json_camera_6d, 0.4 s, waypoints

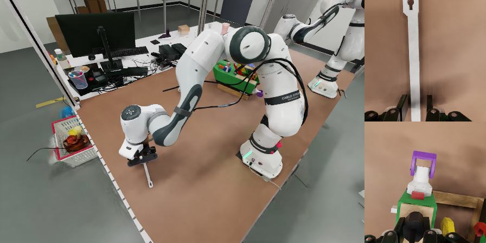R 612 -402 1201, -7 67 74, -44 65 -63, 28. L -198 201 800, -7 67 74, -93 23 -30, 28. Camera 752, 7 -67 -74
{"right": {"position": [0.612, -0.402, 1.201], "rotation": [0.898, 0.363, -0.250, -0.436, 0.646, -0.627], "gripper": 0.028}, "left": {"position": [-0.198, 0.201, 0.800], "rotation": [0.374, 0.702, -0.607, -0.925, 0.234, -0.299], "gripper": 0.028}}

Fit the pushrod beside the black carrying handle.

{"right": {"position": [0.613, -0.397, 1.206], "rotation": [0.430, 0.685, -0.588, -0.900, 0.278, -0.334], "gripper": 0.000}, "left": {"position": [-0.195, 0.200, 0.800], "rotation": [0.373, 0.702, -0.607, -0.925, 0.234, -0.299], "gripper": 0.000}}
